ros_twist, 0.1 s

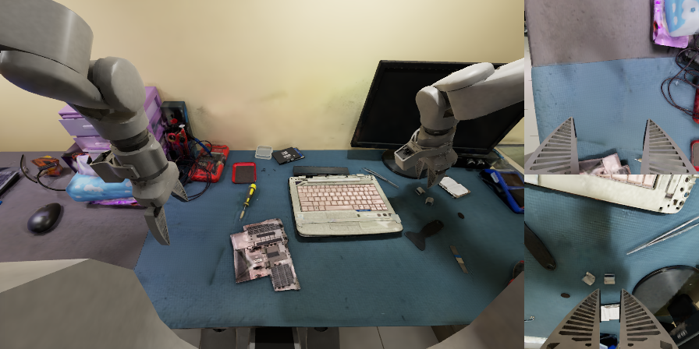R 345 -505 64, 9 -43 -90, 98 21 0, 32. L 171 245 116, 0 0 -100, 100 -9 0, 114. Base. Head 0 44. Camera -119 24 571, 70 0 -72, 0 -100 -1

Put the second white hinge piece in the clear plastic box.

right_twist: {linear: {x: 0.001, y: -0.008, z: 0.000}, angular: {x: 0.00, y: 0.00, z: 0.00}}
right_gripper: {position: 0.033}
left_twist: {linear: {x: 0.000, y: 0.000, z: 0.000}, angular: {x: 0.00, y: 0.00, z: 0.00}}
left_gripper: {position: 0.115}
cmd_vel: {linear: {x: 0.000, y: 0.000}, angular: {z: 0.00}}
head: {pan: 0.00, tilt: 0.00}
